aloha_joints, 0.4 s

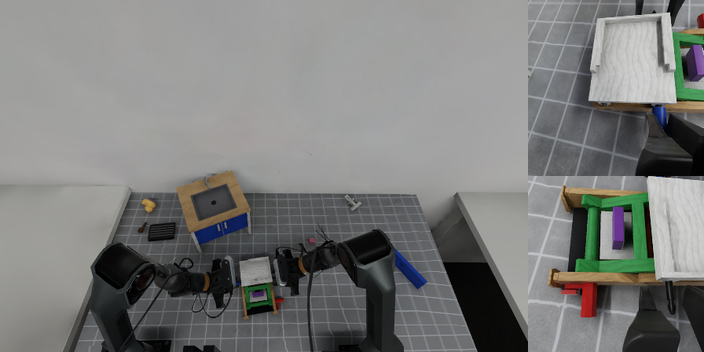R joints 22 118 -41 -89 -36 16, 241 -65 26, -4 62 -79, 99 15 7, 34. L joints -30 110 -23 45 -33 3, 216 71 42, 22 -58 -78, -97 -16 -16, 13. Camera -78 -27 965, 63 1 -78, 1 -100 0
[-0.530, 1.917, -0.397, 0.783, -0.578, 0.054, 0.13, 0.387, 2.067, -0.710, -1.559, -0.636, 0.276, 0.35]

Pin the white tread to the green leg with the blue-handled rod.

[-0.541, 1.923, -0.405, 0.774, -0.576, 0.054, 0.00, 0.386, 2.067, -0.710, -1.559, -0.635, 0.276, 0.34]
